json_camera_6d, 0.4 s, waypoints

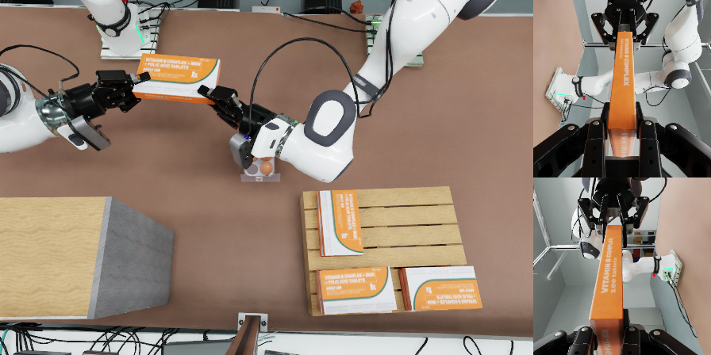R -277 -223 739, 91 -39 14, -2 30 95, 25. L -139 -189 729, -85 -50 19, -2 -33 -95, 30. Camera 1040, 0 -32 -95
{"right": {"position": [-0.277, -0.223, 0.739], "rotation": [0.414, 0.869, -0.270, -0.018, 0.304, 0.952], "gripper": 0.025}, "left": {"position": [-0.139, -0.189, 0.729], "rotation": [-0.532, 0.803, -0.267, -0.018, -0.326, -0.945], "gripper": 0.030}}

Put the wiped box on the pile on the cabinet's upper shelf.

{"right": {"position": [-0.278, -0.224, 0.738], "rotation": [0.419, 0.867, -0.271, -0.015, 0.305, 0.952], "gripper": 0.000}, "left": {"position": [-0.140, -0.190, 0.729], "rotation": [-0.528, 0.805, -0.269, -0.020, -0.329, -0.944], "gripper": 0.038}}
